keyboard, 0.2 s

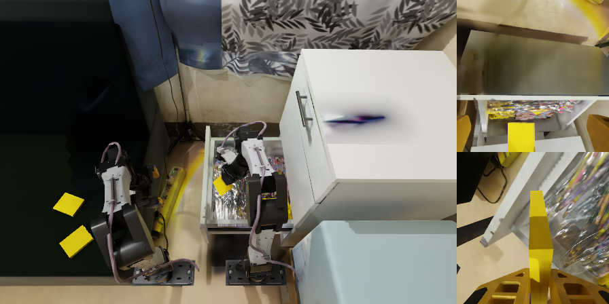R 18 865 425, -37 92 -13, 73 38 57, 12. L -244 853 385, 39 90 22, -23 -14 96, 90. Camera 1299, 2 84 54, 100 -2 0

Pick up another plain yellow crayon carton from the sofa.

R> d13 f4 s3 i1 q4 l2 x12 L> a15 r2 s10 k2 q2 j3
